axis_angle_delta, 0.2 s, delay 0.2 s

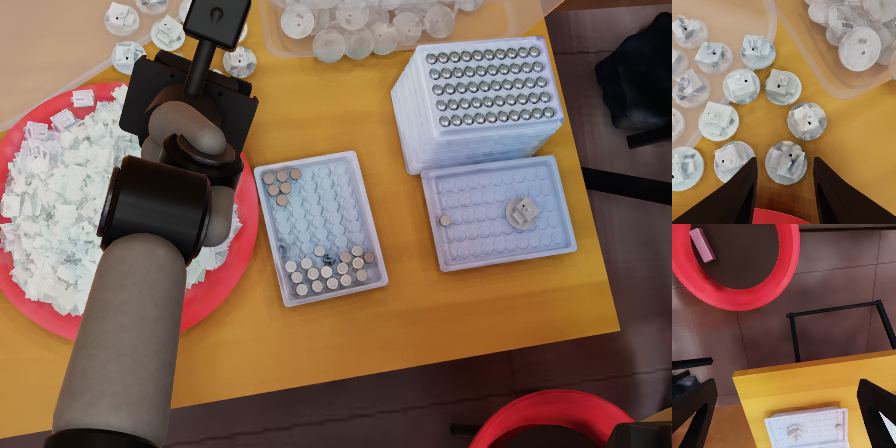R 312 -174 160, 0 4 -100, 1 100 4, 90. L 660 151 37, 67 -23 -71, -34 -94 -1, 36. Camera 368 183 710, 22 -21 -95, -4 -98 20

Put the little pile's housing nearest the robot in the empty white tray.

right gripper: 9.0
left position: 0.6 -0.5 -0.7; rotation: -0.54 -0.83 0.15 0.7; gripper: 3.7
